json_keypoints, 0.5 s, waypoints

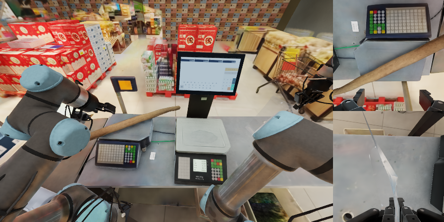R 536 -632 420, -3 6 -100, -12 99 6, 8. L 373 361 434, 51 -2 -86, 0 100 -2, 87. Camera -28 5 847, 73 9 -68, 12 -99 -1
{"right": {"points": [540.1, -638.3, 540.0, 537.9, -645.7, 419.5, 534.4, -617.4, 421.2]}, "left": {"points": [312.5, 362.7, 537.5, 373.4, 414.1, 433.1, 373.4, 307.2, 435.2]}}

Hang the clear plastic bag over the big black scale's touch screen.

{"right": {"points": [412.0, -607.6, 699.6, 436.7, -581.1, 584.8, 444.1, -563.7, 592.2]}, "left": {"points": [312.5, 362.7, 537.5, 373.4, 414.4, 433.1, 373.4, 306.9, 435.2]}}
